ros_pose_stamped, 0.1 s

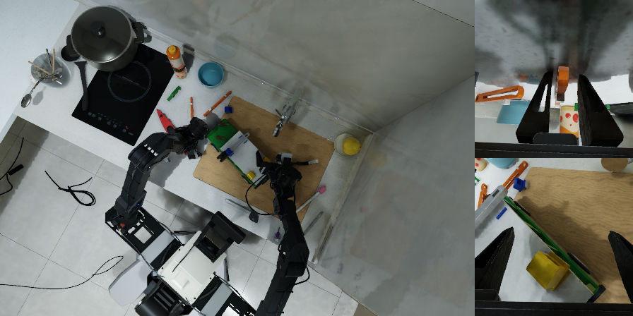R 493 54 137, 51 70 -50, 59 -71 -39, 93. L 387 379 13, 38 34 -86, -70 72 -3, 22. Camera 237 8 1458, 12 10 -99, 65 -76 1
right_pose: {position: {x: 0.4928, y: 0.0545, z: 0.1366}, orientation: {x: -0.842, y: -0.204, z: -0.380, w: 0.324}}
right_gripper: {position: 0.0925}
left_pose: {position: {x: 0.3869, y: 0.3793, z: 0.0131}, orientation: {x: -0.366, y: 0.892, z: 0.088, w: 0.251}}
left_gripper: {position: 0.0222}

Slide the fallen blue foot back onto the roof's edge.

right_pose: {position: {x: 0.4927, y: 0.0544, z: 0.1365}, orientation: {x: -0.842, y: -0.204, z: -0.380, w: 0.324}}
right_gripper: {position: 0.0927}
left_pose: {position: {x: 0.3852, y: 0.3787, z: 0.0144}, orientation: {x: -0.366, y: 0.892, z: 0.088, w: 0.249}}
left_gripper: {position: 0.0234}
